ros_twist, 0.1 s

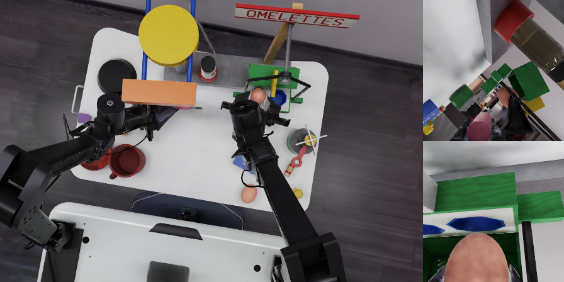R 441 -158 126, 70 -9 -70, 13 99 0, 42. L 382 57 103, 45 -79 -40, 71 5 70, 15. Camera 262 -67 999, 5 1 -100, 16 -99 0

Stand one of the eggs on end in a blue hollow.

right_twist: {linear: {x: 0.004, y: 0.002, z: -0.001}, angular: {x: 0.00, y: 0.00, z: 0.00}}
right_gripper: {position: 0.035}
left_twist: {linear: {x: 0.000, y: 0.000, z: 0.000}, angular: {x: 0.00, y: 0.00, z: 0.00}}
left_gripper: {position: 0.000}
